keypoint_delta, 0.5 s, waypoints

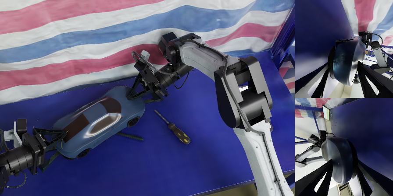R -39 770 445, -81 39 -43, 35 92 17, 55. L -240 763 306, 70 42 57, 30 -91 29, 65. Camera 833, 0 86 50, 100 0 0

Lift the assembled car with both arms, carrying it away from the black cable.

R512486500489501529486493525 L489488558524493464522488483
